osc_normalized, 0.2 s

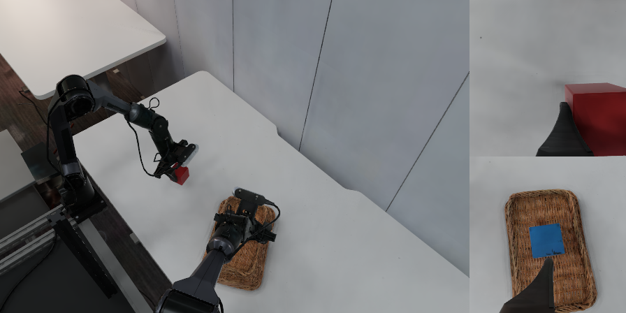R 280 -171 197, 47 23 -86, 44 -90 0, 76. L 285 179 88, 9 -24 -97, -95 -33 -1, 48. Camera -86 -516 1121, 42 47 -78, 74 -67 0

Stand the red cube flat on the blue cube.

[-0.039, -0.171, 0.015, 0.009, -0.009, -0.136, -0.56, 0.034, -0.142, 0.064, -0.006, -0.004, 0.019, 0.89]
